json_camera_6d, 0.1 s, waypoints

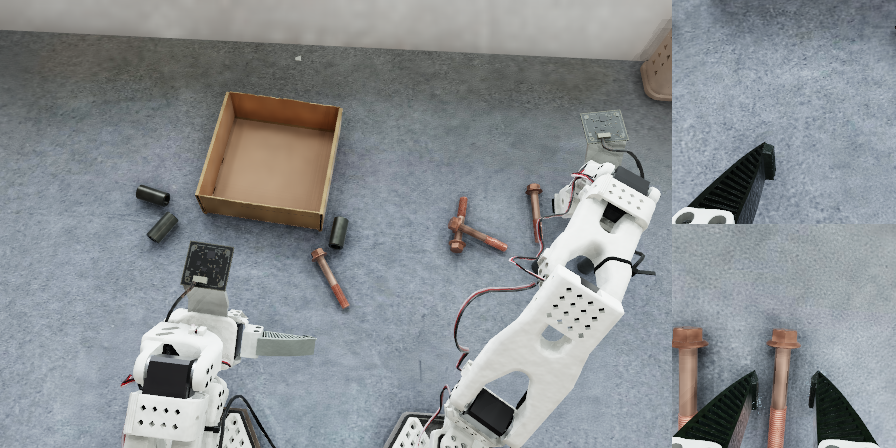R 302 -19 607, 22 9 97, 98 -5 -21, 21. L -107 95 532, 4 -11 99, 99 14 -3, 114. Camera 562, 2 -41 -91
{"right": {"position": [0.302, -0.019, 0.607], "rotation": [-0.025, -0.995, 0.100, 0.976, -0.045, -0.212], "gripper": 0.021}, "left": {"position": [-0.107, 0.095, 0.532], "rotation": [0.136, -0.985, -0.110, 0.990, 0.140, -0.026], "gripper": 0.114}}

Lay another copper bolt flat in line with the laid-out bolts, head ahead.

{"right": {"position": [0.262, -0.018, 0.584], "rotation": [-0.306, -0.937, 0.166, 0.936, -0.328, -0.125], "gripper": 0.022}, "left": {"position": [-0.107, 0.095, 0.532], "rotation": [0.136, -0.985, -0.110, 0.990, 0.140, -0.026], "gripper": 0.114}}
